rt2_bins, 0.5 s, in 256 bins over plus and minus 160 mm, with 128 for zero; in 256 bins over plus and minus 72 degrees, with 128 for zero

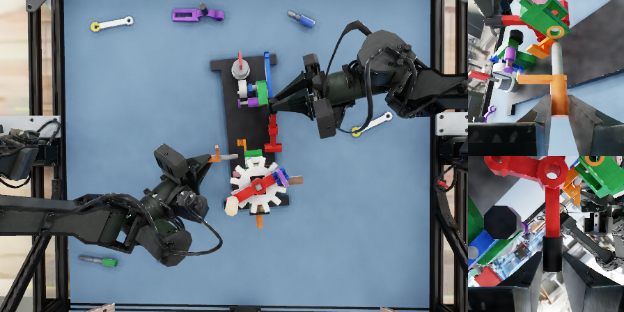R 93 -65 123, -20 95 -24, -74 2 68, 16. L -20 80 80, 59 -64 -50, -68 -6 -73, 14. Camera 4 2 697, -2 3 -100, 0 -100 -3

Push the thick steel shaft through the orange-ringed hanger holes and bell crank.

0 125 146 127 131 127 131 255 128 128 128 128 128 128 255
